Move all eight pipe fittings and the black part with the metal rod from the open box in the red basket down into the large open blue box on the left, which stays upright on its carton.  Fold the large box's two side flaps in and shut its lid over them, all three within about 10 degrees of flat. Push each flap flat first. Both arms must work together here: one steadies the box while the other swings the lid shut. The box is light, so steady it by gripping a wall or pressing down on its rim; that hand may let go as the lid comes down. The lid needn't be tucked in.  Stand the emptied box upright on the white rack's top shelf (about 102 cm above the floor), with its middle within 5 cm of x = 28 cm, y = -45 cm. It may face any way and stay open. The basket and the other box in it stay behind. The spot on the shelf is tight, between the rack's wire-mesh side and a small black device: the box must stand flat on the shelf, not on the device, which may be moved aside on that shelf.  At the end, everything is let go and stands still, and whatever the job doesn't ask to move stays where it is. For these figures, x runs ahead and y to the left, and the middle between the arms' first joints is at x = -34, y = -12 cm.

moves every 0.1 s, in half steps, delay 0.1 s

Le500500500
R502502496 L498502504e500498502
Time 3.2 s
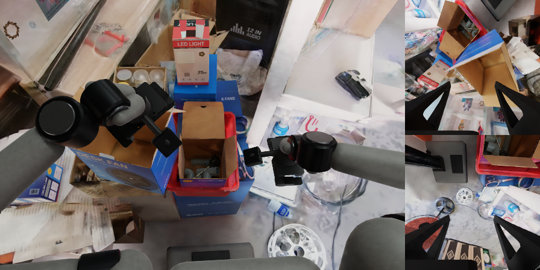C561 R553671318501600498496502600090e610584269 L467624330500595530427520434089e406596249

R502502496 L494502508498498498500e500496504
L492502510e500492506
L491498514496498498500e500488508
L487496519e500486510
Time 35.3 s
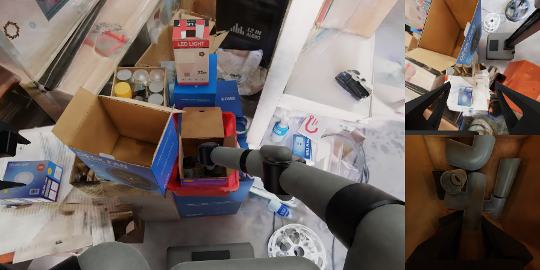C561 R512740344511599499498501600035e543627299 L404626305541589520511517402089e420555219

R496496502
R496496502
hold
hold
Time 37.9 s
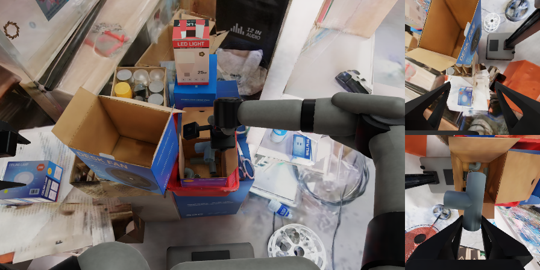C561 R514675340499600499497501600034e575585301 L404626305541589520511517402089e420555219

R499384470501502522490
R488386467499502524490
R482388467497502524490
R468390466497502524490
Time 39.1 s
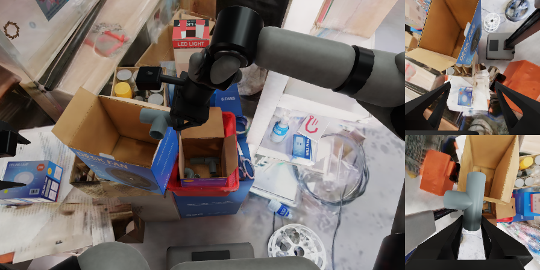C561 R483618326460592493509512599034e574568298 L404626305541589520511517402089e420555219

R388554503495512486490e361476513
R404576505499510482490
R408584502499508484490
R424602494499508484490
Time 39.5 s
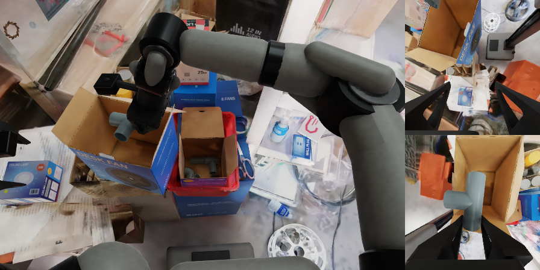C561 R463629329469595493521514597034e549569303 L404626305541589520511517402089e420555219

R436614489499506484490e396538493
R451618488501504486490e410542488
R459616488503504488490
R473620489502504490490
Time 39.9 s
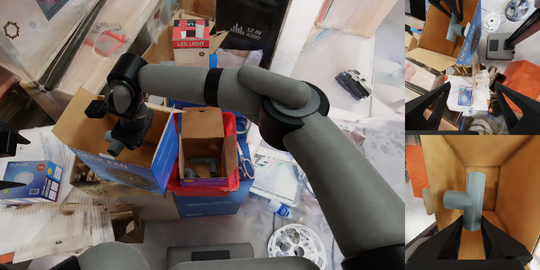C561 R453652328480598493528512595034e530577302 L404626305541589520511517402089e420555219

R482622493504502492490
R492612498
R492598500
R494576502
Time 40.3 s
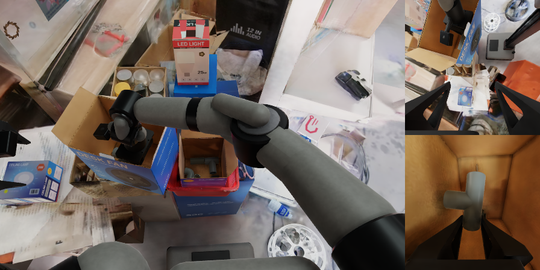C561 R452675328485599495530509595034e522589301 L404626305541589520511517402089e420555219

R494562500502500502490
R492544502
R494536506504498500490
R494518506504498500514
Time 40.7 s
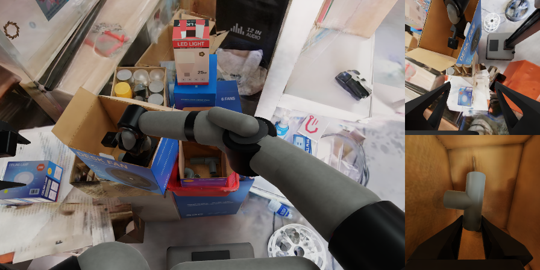C561 R452687329485599496531508595034e520595300 L404626305541589520511517402089e420555219

R492506500502498502513
R490500498502498502510
R492500498
R494500500
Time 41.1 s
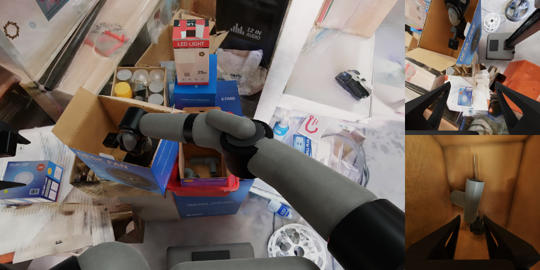C561 R452688329485599497531508595046e519596300 L404626305541589520511517402089e420555219

R494500500
hold
hold
hold
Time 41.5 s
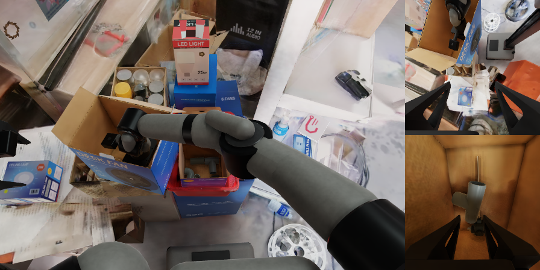C561 R451688329485599497530508595046e518596299 L404626305541589520511517402089e420555219

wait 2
R504472510504500498500
R507446516506502498500
R507414516506502498500
R511398517
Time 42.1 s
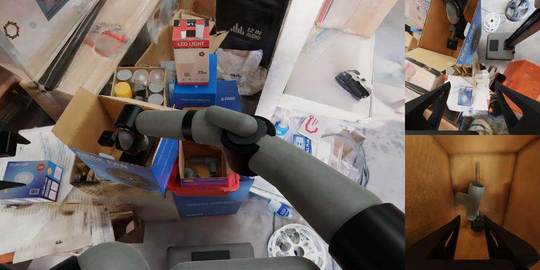C561 R450682330484599499529505596046e519592300 L404626305541589520511517402089e420555219

R511384513
R510378508
R516378507500502500509
R522380507498502500509
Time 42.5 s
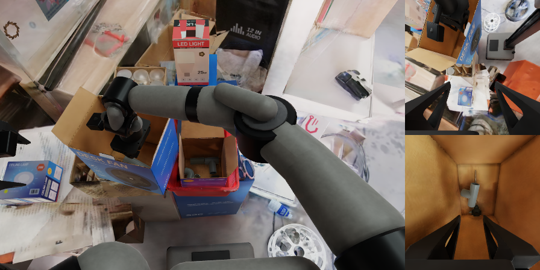C561 R451660330484599499529505596048e524580300 L404626305541589520511517402089e420555219

R536382506492504502505
R542384498488504505500
R556390497484504509500
R568396495481504511500e577430486
